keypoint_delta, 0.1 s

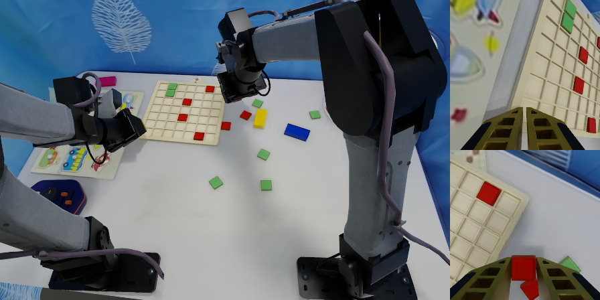R 8 510 508, -17 90 40, 93 1 37, 23. L -238 535 416, 35 74 57, 84 -52 17, 2. Camera 555, -3 84 55, 100 4 0

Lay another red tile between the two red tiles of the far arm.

R444490514523500517516500498 L500502499502500498495504496
